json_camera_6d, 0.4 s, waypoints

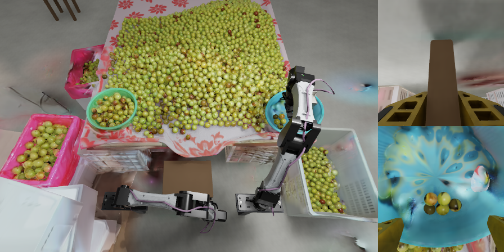R 505 -81 983, 38 42 83, 1 89 -45, 94. L 89 441 1219, -3 -14 99, -100 0 -3, 28. Camera 1364, -1 -48 -88
{"right": {"position": [0.505, -0.081, 0.983], "rotation": [0.926, -0.176, -0.333, 0.005, 0.891, -0.455], "gripper": 0.094}, "left": {"position": [0.089, 0.441, 1.219], "rotation": [-0.004, 0.989, 0.145, -1.000, 0.000, -0.028], "gripper": 0.028}}

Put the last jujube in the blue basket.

{"right": {"position": [0.505, -0.081, 0.983], "rotation": [0.927, -0.176, -0.332, 0.006, 0.890, -0.455], "gripper": 0.094}, "left": {"position": [0.114, 0.414, 1.235], "rotation": [-0.025, 0.991, 0.130, -0.999, -0.028, 0.017], "gripper": 0.017}}
